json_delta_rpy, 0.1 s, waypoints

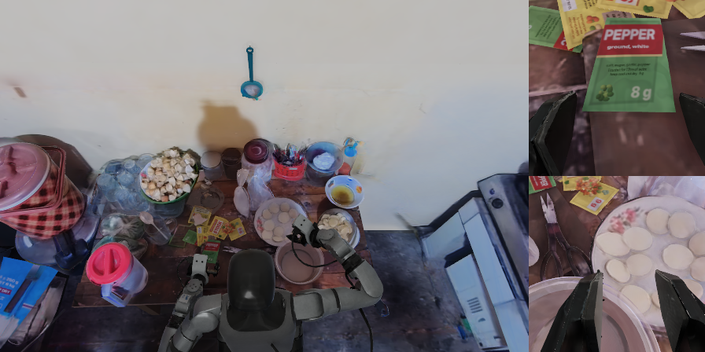R 280 -126 139, 43 66 -62, 83 -55 0, 37. L 218 194 22, 81 -13 -57, -15 -99 0, 75. Camera -166 -8 1190, 55 -2 -83, -3 -100 1

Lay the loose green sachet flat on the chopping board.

{"right": {"position": {"x": 0.3, "y": -0.1, "z": 0.7}, "rotation": {"roll": 0.1, "pitch": 0.2, "yaw": 0.2}, "grip": 0.45}, "left": {"position": {"x": 0.0, "y": 0.0, "z": 15.0}, "rotation": {"roll": 0.0, "pitch": 0.3, "yaw": 0.3}, "grip": 0.95}}
